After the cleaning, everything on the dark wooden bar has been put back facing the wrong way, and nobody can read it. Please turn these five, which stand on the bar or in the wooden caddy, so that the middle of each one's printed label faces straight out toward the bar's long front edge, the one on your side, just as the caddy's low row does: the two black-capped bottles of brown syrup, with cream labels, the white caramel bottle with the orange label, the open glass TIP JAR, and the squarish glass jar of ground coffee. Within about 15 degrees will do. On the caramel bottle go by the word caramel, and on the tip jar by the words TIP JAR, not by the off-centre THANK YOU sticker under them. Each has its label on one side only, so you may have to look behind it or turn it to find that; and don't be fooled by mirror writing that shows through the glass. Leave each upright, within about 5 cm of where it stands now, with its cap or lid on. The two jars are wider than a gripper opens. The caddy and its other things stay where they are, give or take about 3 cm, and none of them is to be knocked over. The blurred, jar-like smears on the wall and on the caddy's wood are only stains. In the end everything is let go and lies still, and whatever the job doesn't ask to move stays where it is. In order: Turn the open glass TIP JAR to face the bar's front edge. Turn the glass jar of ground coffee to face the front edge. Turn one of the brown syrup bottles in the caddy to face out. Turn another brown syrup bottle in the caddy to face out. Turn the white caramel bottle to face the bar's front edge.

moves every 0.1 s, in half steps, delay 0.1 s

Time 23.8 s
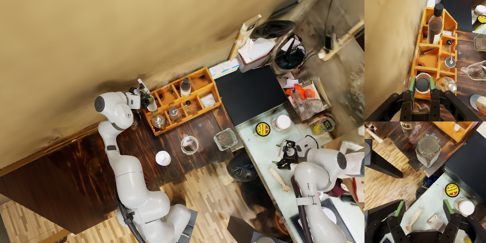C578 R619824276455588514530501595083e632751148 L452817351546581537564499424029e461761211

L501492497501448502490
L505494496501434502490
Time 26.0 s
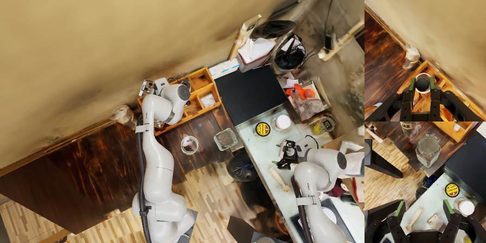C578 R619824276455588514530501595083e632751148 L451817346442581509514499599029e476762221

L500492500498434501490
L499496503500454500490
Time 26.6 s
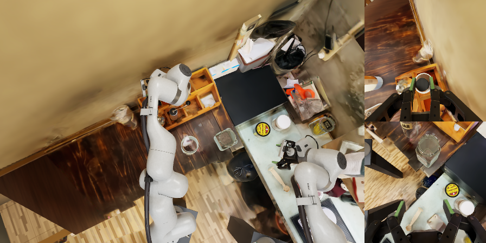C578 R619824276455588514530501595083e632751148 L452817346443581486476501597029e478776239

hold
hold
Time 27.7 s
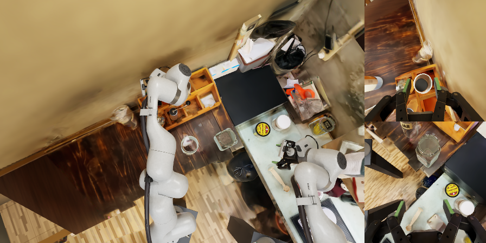C578 R619824276455588514530501595083e632751148 L452814346443581487478500597051e479774237

L513468455501522491500
L511490460501520491500
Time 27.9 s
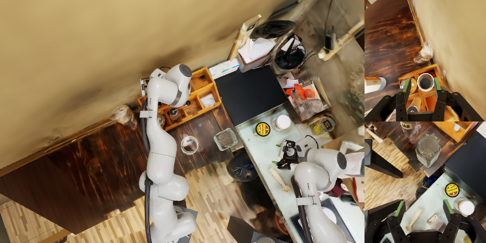C578 R619824276455588514530501595083e632751148 L454809342445583491485501599051e478769231

L508502440504524488500
L523512428499540481500
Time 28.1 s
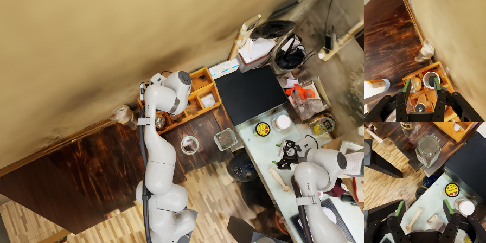C578 R619824276455588514530501595083e632751148 L454809337448585495493501600051e478761220

L517512430501534485500
L514520410501540485500
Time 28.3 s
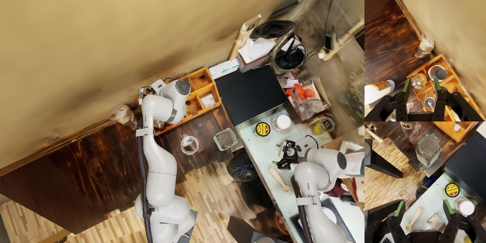C578 R619824276455588514530501595083e632751148 L456809328453588503507500600051e482755208

L532532407496554476500
L514524421498536484500
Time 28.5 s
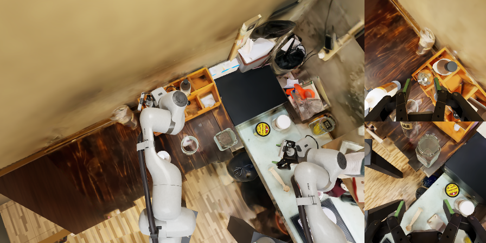C578 R619824276455588514530501595083e632751148 L459813320462592509527502596051e490752194

L518514415498538484500
L536530412487558477500
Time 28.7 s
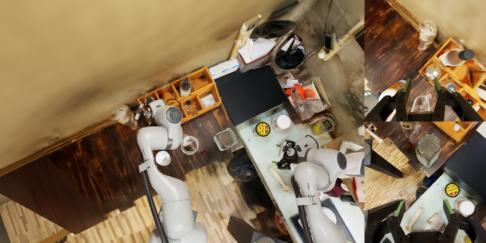C578 R619824276455588514530501595083e632751148 L462814313467594512539502592051e498751183

L526534373487564471500
L530522368485562476500
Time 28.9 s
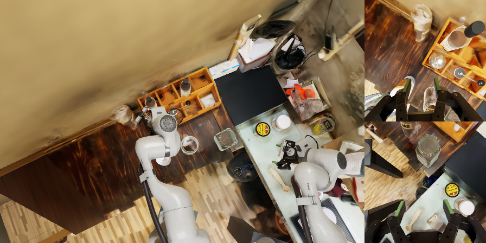C578 R619824276455588514530501595083e632751148 L463817299480597513560501580051e502752173

L541528379481562477500
L529528394480558482500
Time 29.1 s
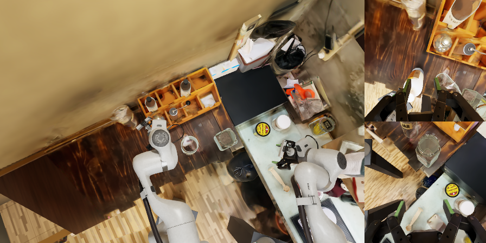C578 R619824276455588514530501595083e632751148 L468820286491599509577501564051e504753164

L525524399482552485500
L521514429486536492500
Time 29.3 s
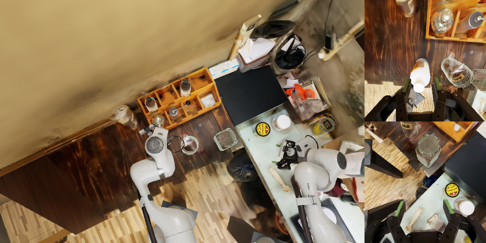C578 R619824276455588514530501595083e632751148 L470823275498600503588500547051e503754158

L514510457492522495500
L505504483497510499500
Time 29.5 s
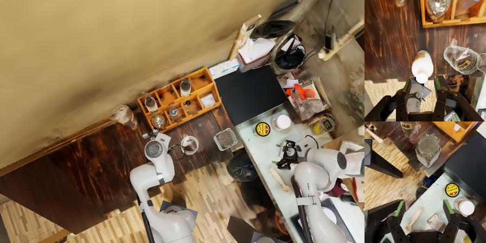C578 R619824276455588514530501595083e632751148 L471824271500600500592500539051e503755155

L502502493
hold
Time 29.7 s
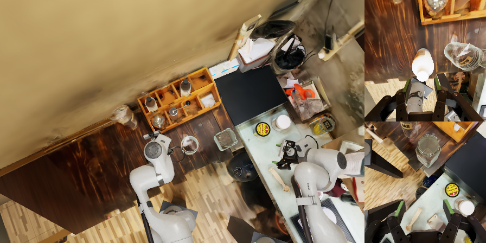C578 R619824276455588514530501595083e632751148 L471824270500600500592500538051e503755154

hold
hold
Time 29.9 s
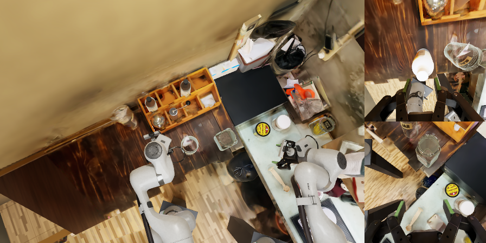C578 R619824276455588514530501595083e632751148 L471824270500600500592500538051e503755154

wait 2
L500510500
L501522497
L501542497
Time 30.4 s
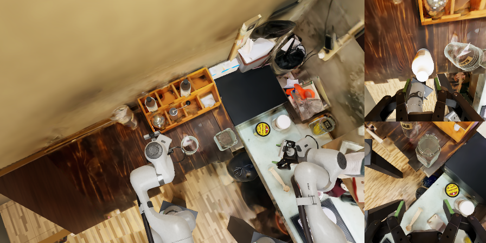C578 R619824276455588514530501595083e632751148 L471826270500600500592500538051e503755154

L501550497
L501540497500500500460
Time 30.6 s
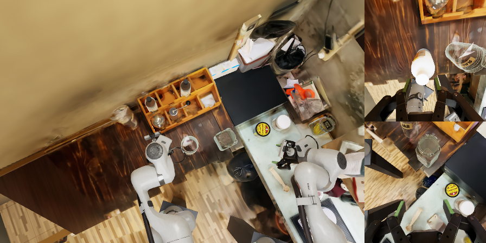C578 R619824276455588514530501595083e632751148 L471831269499600500592501538051e503755154

L502524499499500498460
L501506502499500498460
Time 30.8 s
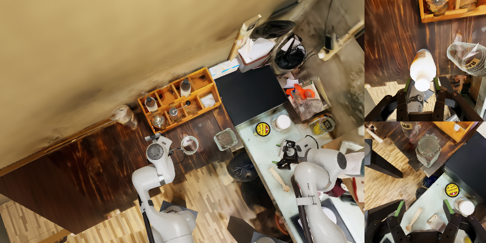C578 R619824276455588514530501595083e632751148 L472834269500600500592501538039e503755154

L501502502502500499461
L501502502502500499468
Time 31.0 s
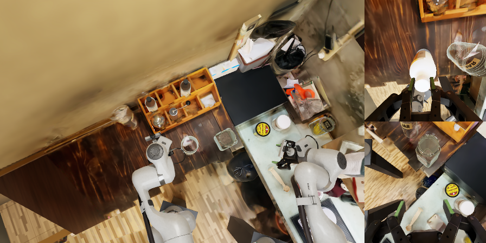C578 R619824276455588514530501595083e632751148 L472834269500600500592500538032e503755154

L501502502500500500468
L501500502499500498468
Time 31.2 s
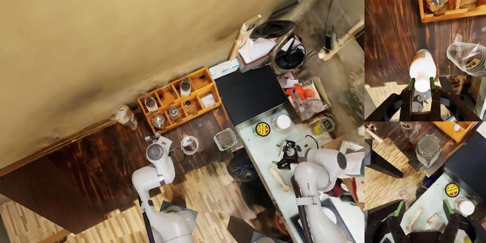C578 R619824276455588514530501595083e632751148 L472834269500600500592500538032e503756154

L501498502
L500496500500480500490
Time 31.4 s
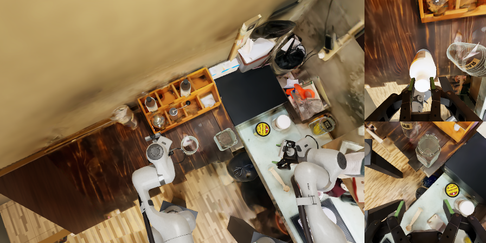C578 R619824276455588514530501595083e632751148 L472834269500600500592500538032e503755154

L500492500500464500490
L500492500500442500490
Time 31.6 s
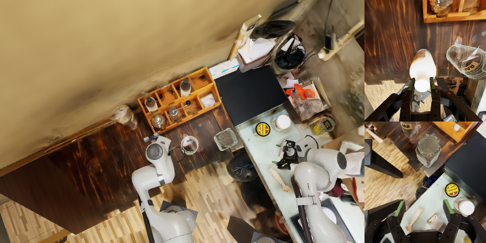C578 R619824276455588514530501595083e632751148 L472834269500600500586500551032e504755154

L502492499500422500490
L502494499501412502490
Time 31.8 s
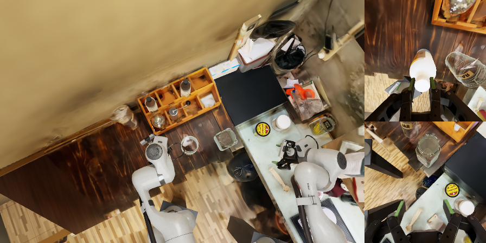C578 R619824276455588514530501595083e632751148 L471834269500600500567500574032e506756155

L502494499500408500490
L500494500500408500490
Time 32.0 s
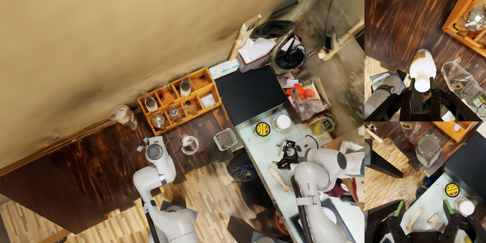C578 R619824276455588514530501595083e632751148 L472834269500600500537500593032e510757156

L499494498500408500490
L503494501501408502490
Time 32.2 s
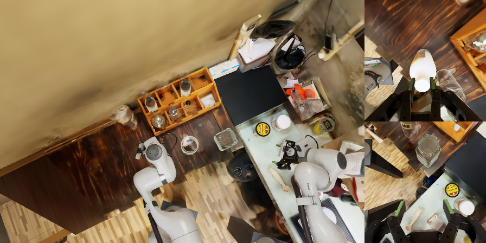C578 R619824276455588514530501595083e632751148 L471834269501600500502500600032e513758157

L504494499498410501490
L502498499498418501490
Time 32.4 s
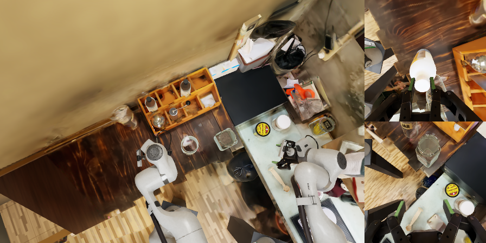C578 R619824276455588514530501595083e632751148 L471834269500600500476500597032e516758158

L501496502500426500490
L501498502501448502490
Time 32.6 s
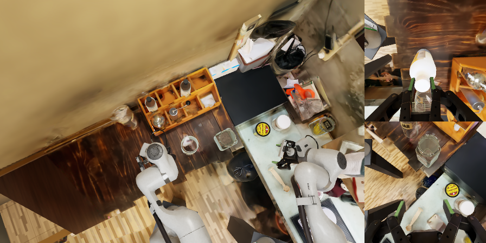C578 R619824276455588514530501595083e632751148 L471834270500600500442500581032e520760160

L504500499500468500490
L502502499500486500490
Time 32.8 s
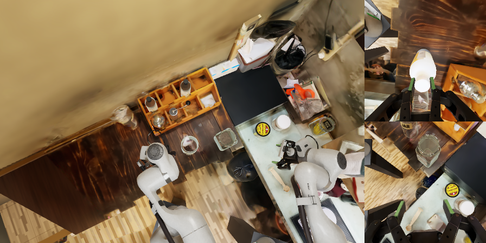C578 R619824276455588514530501595083e632751148 L472834269500600500432500573032e522760160

hold
hold
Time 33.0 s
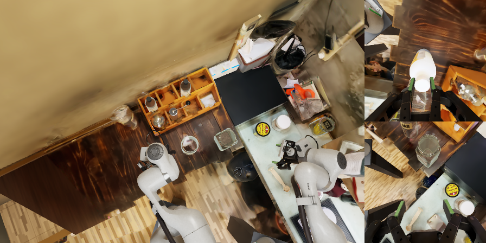C578 R619824276455588514530501595083e632751148 L472834269500600500431500573032e522760160

hold
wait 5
L500502500500500500522
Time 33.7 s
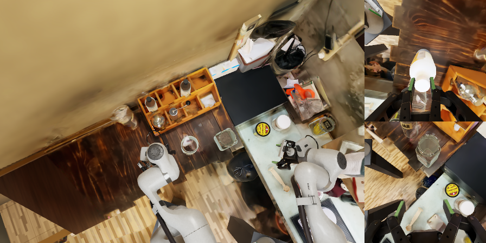C578 R619824276455588514530501595083e632751148 L472834269500600500432500573032e523761160

L500502500500500500522
L500502500500500500522
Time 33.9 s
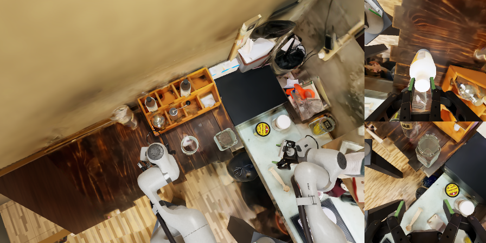C578 R619824276455588514530501595083e632751148 L472835269500600500432500573039e523761160

L500498500500500500516
L500486500500500500507
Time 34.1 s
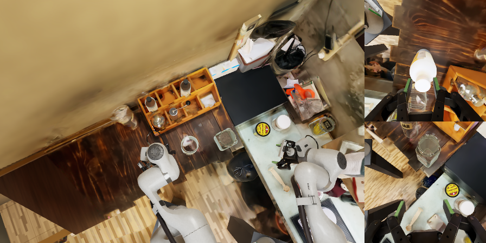C578 R619824276455588514530501595083e632751148 L472835269500600500432500573055e523761160

L500478500
L499452498500500500506
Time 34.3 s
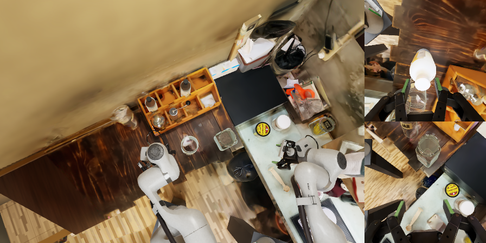C578 R619824276455588514530501595083e632751148 L472833270500600500432500573055e523761160

L499432496500500500506
L499412496500500500520
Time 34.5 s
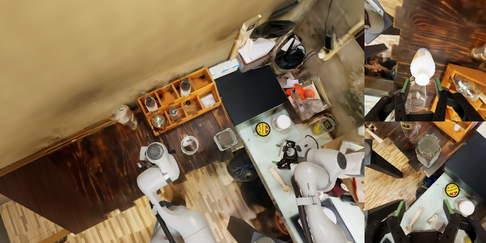C578 R619824276455588514530501595083e632751148 L472826270500600501432499573061e523761160

L499408498497498499516
L497430499497498499523
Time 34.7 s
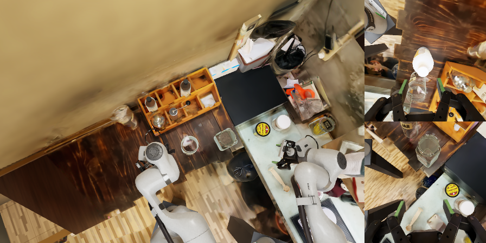C578 R619824276455588514530501595083e632751148 L472816269500600501431499573072e522760160

L498452501497500499513
L498482501498500501507
